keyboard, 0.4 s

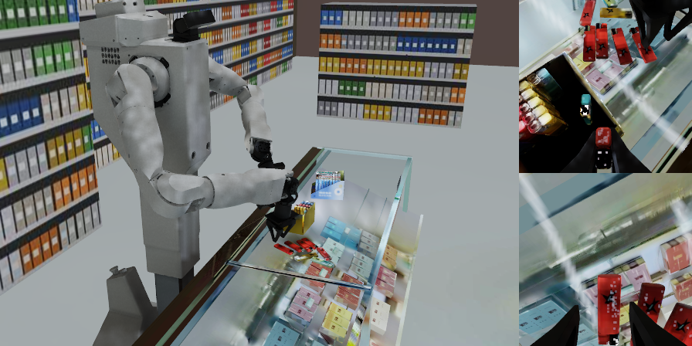R 67 843 1665, -11 99 12, 71 0 70, 40. L 72 776 1844, 32 68 -66, -90 0 -44, 10. Camera 891, 0 34 94, 100 0 0

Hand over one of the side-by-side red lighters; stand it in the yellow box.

R> f12 w4 L> d5 f13 s12 q1 x10
